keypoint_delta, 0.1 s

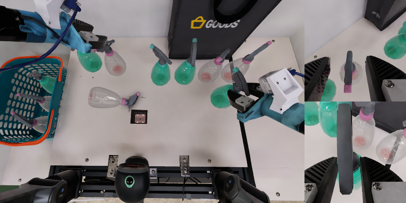R 271 422 157, -31 71 63, 87 -6 49, 31. L -175 346 313, 48 70 52, 74 0 -67, 50. Camera 583, -1 96 28, 100 1 0

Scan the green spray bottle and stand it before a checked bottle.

R531502511538497523487503488 L500500500503500497497500503
